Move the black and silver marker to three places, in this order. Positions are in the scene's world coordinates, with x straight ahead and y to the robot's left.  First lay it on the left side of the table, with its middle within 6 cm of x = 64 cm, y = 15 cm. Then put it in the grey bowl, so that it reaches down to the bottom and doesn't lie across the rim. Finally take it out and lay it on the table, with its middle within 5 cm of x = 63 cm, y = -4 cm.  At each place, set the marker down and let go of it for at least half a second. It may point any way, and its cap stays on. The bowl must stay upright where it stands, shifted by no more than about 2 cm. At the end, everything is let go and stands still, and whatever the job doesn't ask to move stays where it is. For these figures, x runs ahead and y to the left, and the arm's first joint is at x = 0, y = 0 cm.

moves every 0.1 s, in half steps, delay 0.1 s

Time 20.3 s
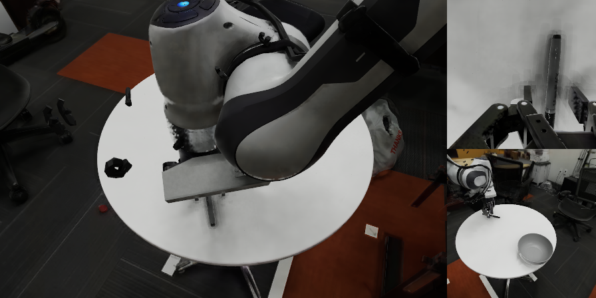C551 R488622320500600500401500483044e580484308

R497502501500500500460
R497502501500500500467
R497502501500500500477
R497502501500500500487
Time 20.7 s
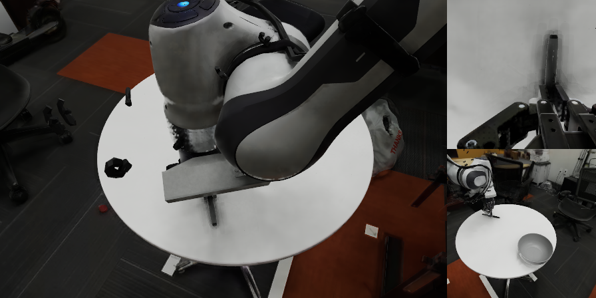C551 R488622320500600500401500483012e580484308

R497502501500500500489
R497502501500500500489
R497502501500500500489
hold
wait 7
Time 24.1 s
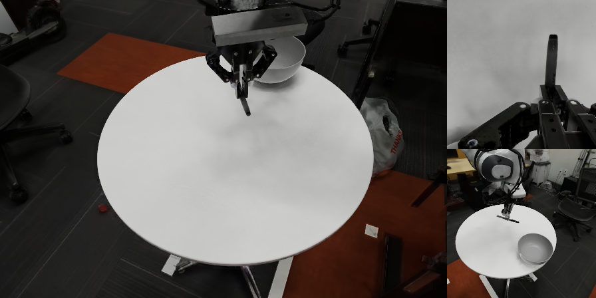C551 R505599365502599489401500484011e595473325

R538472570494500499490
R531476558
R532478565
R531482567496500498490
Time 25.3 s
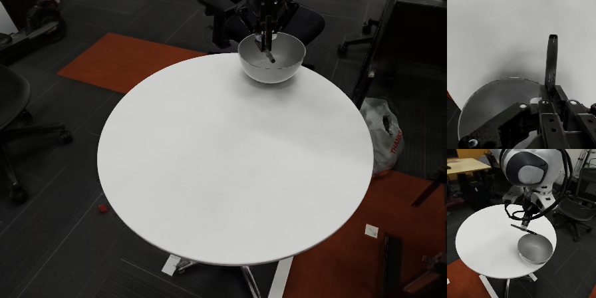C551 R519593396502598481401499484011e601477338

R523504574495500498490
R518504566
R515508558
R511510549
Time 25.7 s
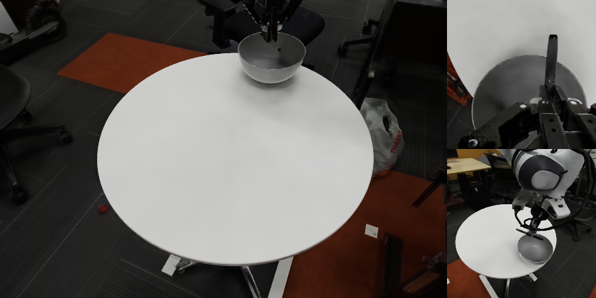C551 R523594405503597478401499483011e601481342

R510510542499502497490
R508508536
R507506532
R506504529
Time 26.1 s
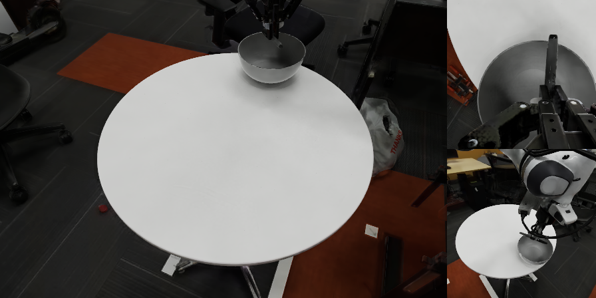C551 R525595410503597476401499484011e601485345

R508504526
R508504526
R508506526
R507504523
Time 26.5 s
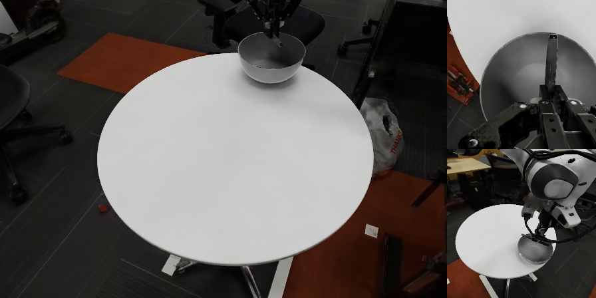C551 R526596413503597476401499484011e601487347

R505502518
R505500513
R504498511
R505498509
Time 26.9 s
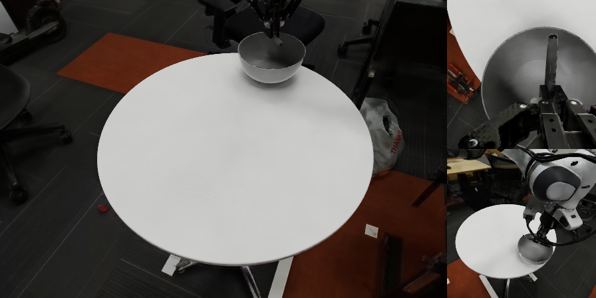C551 R526597414503597476401499484011e601488348

R503498508
R502500505
hold
hold
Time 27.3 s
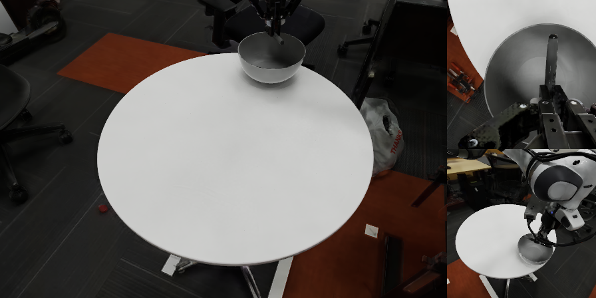C551 R527596415503597476401499484011e601489348

hold
hold
hold
hold
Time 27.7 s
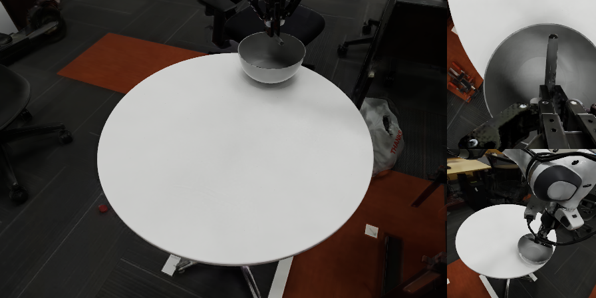C551 R526597415504597477401500484011e600489347

hold
hold
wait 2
R500514496
R497530492
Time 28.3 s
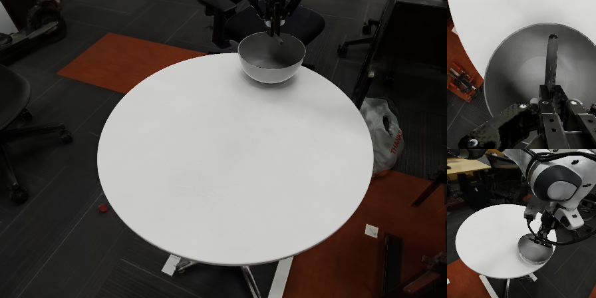C551 R526597415504597477401500484011e600489347

R498552490
R496566489
R494568493
R495562496
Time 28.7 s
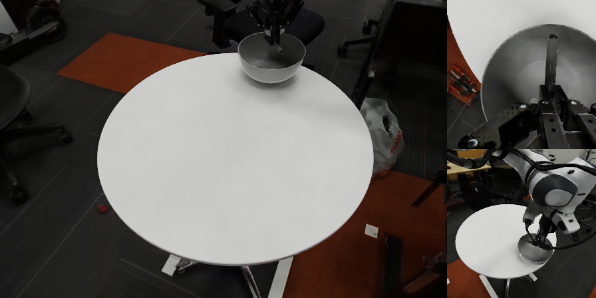C551 R527603414505597476401501484011e599491348

R495542498
R495532498
R495524498
R495522496
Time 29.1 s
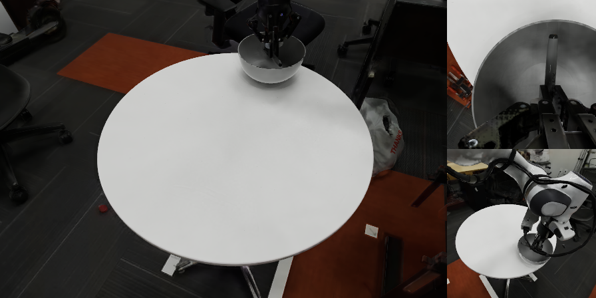C551 R527610413505597476401501484011e598495349

R495522496
R496524494
R496524494
R496522494
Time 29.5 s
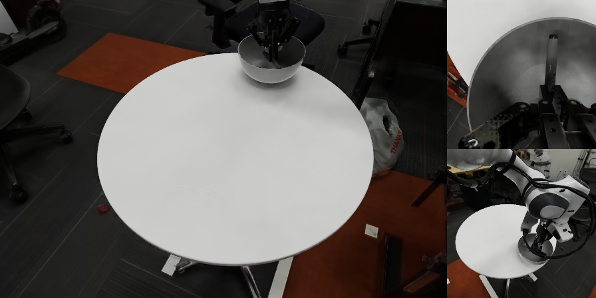C551 R527613413505597476401501484011e597496349

R498518495
R498512495
R498508495
R497506497
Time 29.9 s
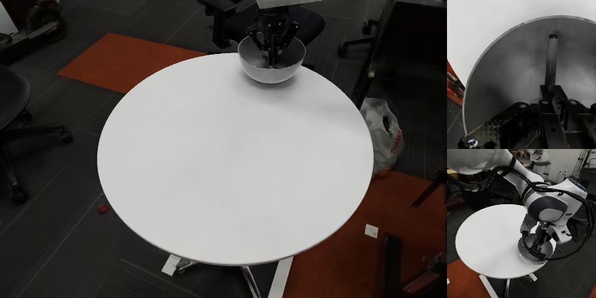C551 R527615413505597476401501484011e597497349

R497504497
R497504497
R497504497
R499504493
R499500493
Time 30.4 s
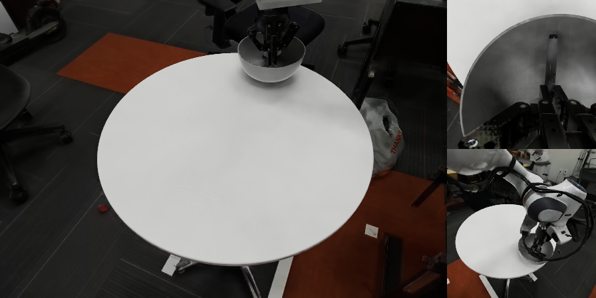C551 R526616413504597477401501484011e597497349

R502498492
R502498492
R502496495497500501535
R502496495498500499535
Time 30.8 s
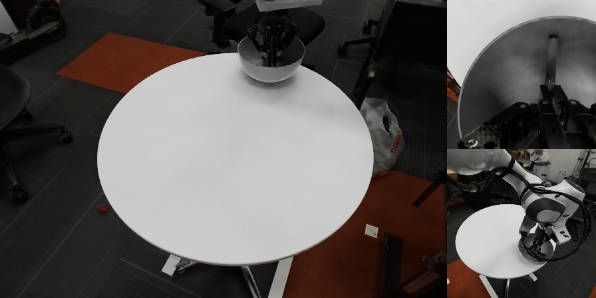C551 R526616412504597477401500485011e597496349

R503496499498500499534
R502494501500500500525
R501494503500500500515
R501494503500500500506
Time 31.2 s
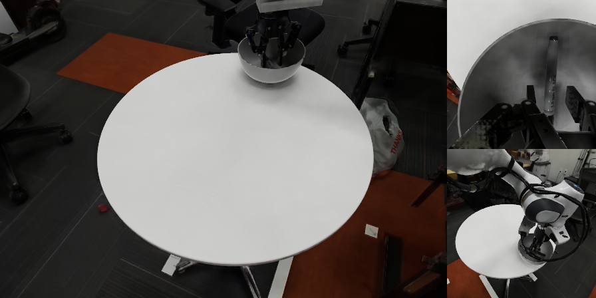C551 R526616412504597477401500485043e597496349

R501496503
hold
hold
hold
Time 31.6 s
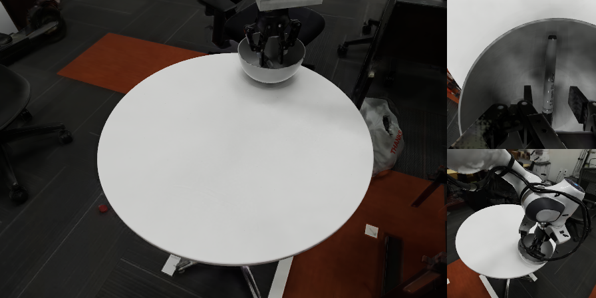C551 R526616412504597477401500485045e597496349

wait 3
R501506498
R501512498
R501512498
R500512500
R497510501
R497508503
R497508503
R497508503
R497508503
R497508503
R497506503
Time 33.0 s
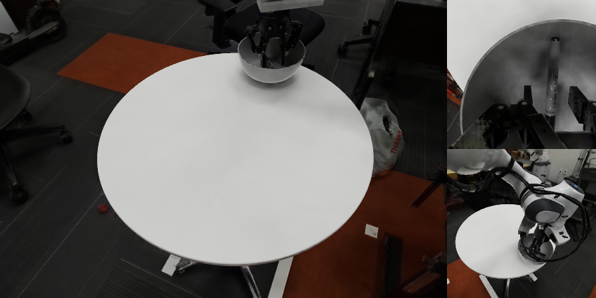C551 R527616412504597477401500485045e597496349

R496504505
R496502505
R495500506
R495500506
R495500506
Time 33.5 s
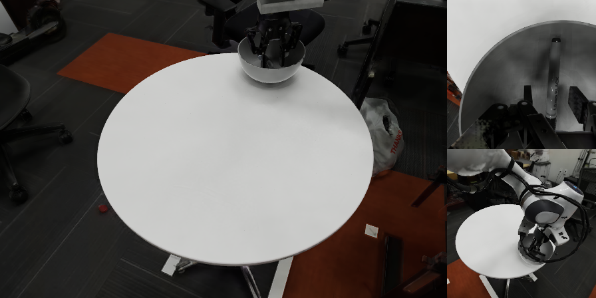C551 R527617411504597476401501485045e597496349

R498502505
hold
hold
hold
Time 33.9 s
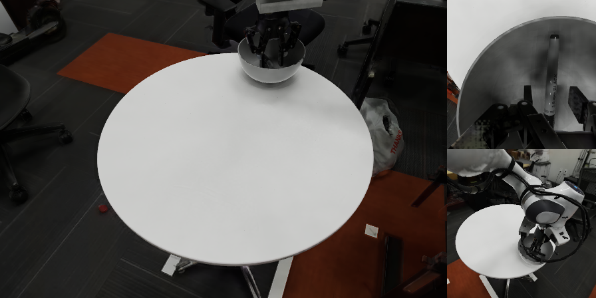C551 R526617412504597477401500485045e597497349

hold
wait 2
R501500498500498500460
R501500498500498500460
R501500498500498500460
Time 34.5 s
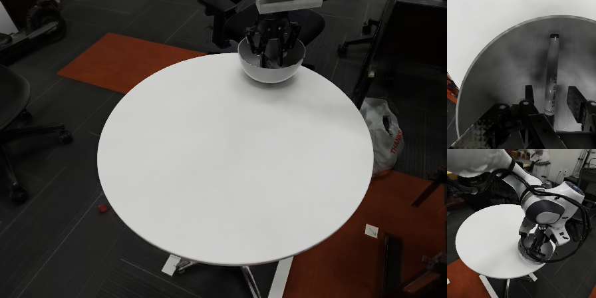C551 R526617412504597477401500485037e597497349

R502500501500500500468
R502500501500500500477
R502500501500500500488
R503500499500500500489
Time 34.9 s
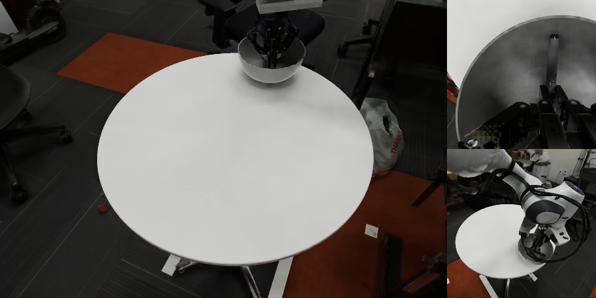C551 R526617412504597477401500484011e597497349

R501500498500500500489
R501500498500500500489
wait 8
R502486501
R501470503
R500436504
R501404507
R493380481504500500490
R488368455507498499490
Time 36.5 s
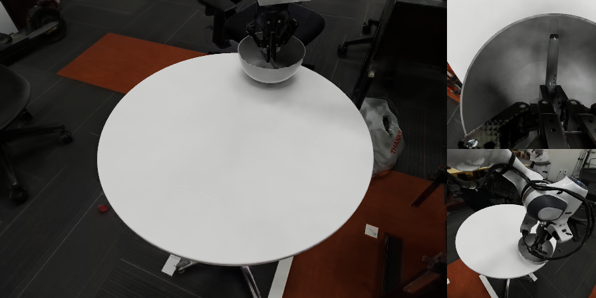C551 R525611414502598478401499484011e598494348

R486396421508500497490
R488428396507500494490
R489458389507502494490
R491478390509504495490
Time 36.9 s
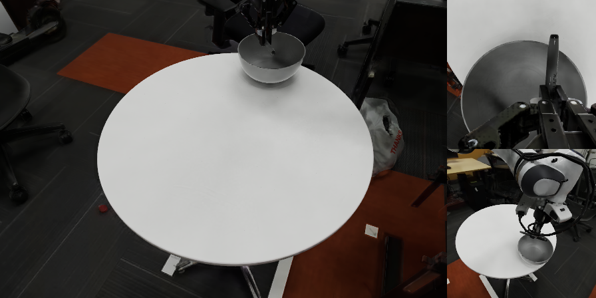C551 R520597406501598482402498482011e599484343

R491488395510504498490
R493488400512504499490
R493486400512504499490
R492484402512504499490
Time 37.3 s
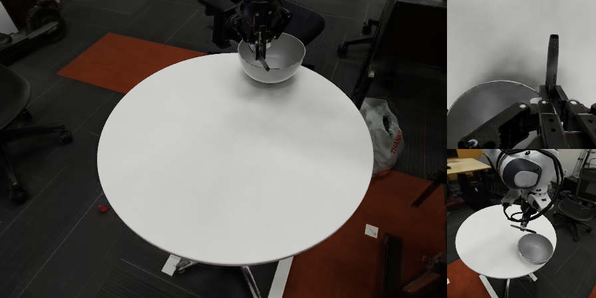C551 R515597391501599486402498480011e599477335

R491482404512506499490
R490490405512506499490
R490498405512506499490
R491504410512504499490
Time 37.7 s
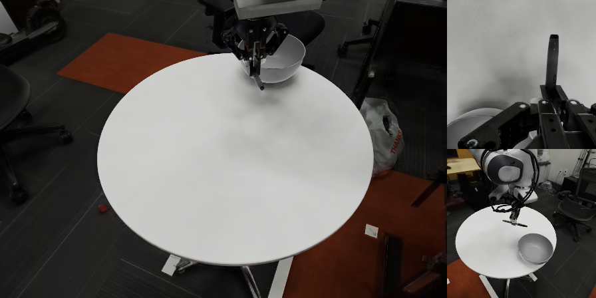C551 R511598377501600491402499480011e598472328

R493526424509504500490
R497546439509506500490
R499558453509506500490
R504568473507506499490
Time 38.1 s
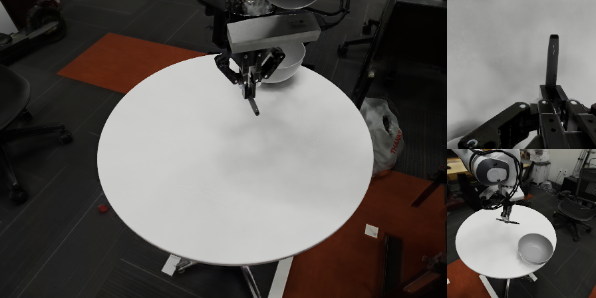C551 R508602365500600495402499479011e596471324

R501570487505506498490
R502564501503506499490
R499554506503506499490
R498534508503506499490
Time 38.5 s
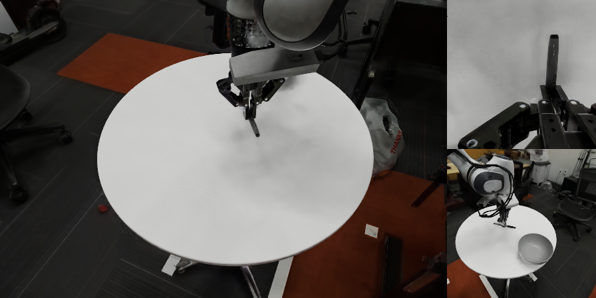C551 R509612361500600496402499479011e593474324

R498526510503506499490
R495522511504506500490
R494520513505506498490
R497522512503506497490
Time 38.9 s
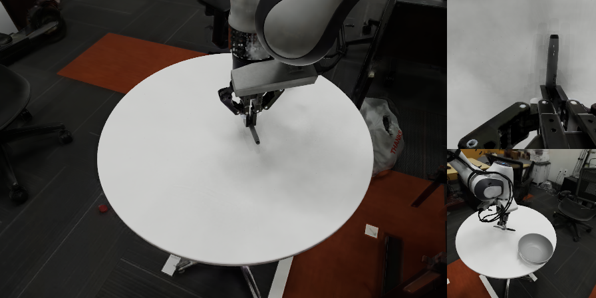C551 R509617361500600496402499479011e592477325

R495522511503506497490
R492520512503506497490
R492518514504506500490
R492518514504506500490
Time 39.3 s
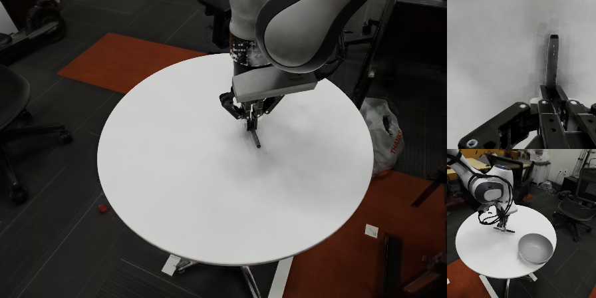C551 R509620361500600496402499479011e591478325

R492512514503506497490
R492508512503506497490
R492504514503506497490
R492502512503506497490
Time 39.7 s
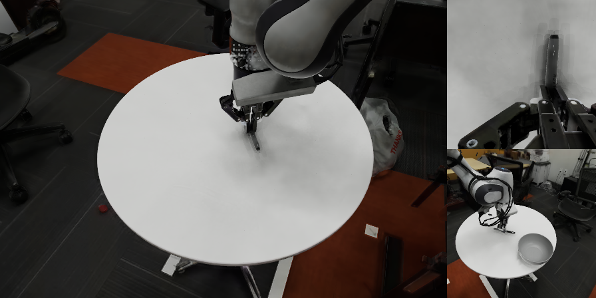C551 R509622361500600496402499479011e590479326

R494502513503506497490
R494502513503506497490
R496502509
R496502505
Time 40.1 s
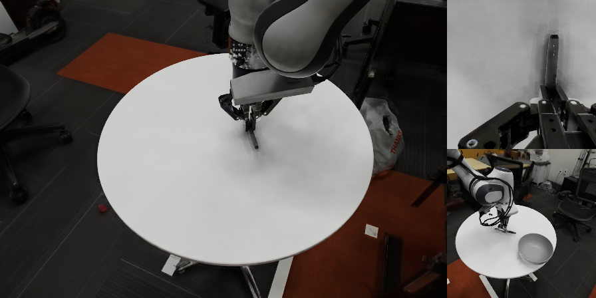C551 R509622362500600497402499481011e590480325

hold
hold
R503498499
R504498500
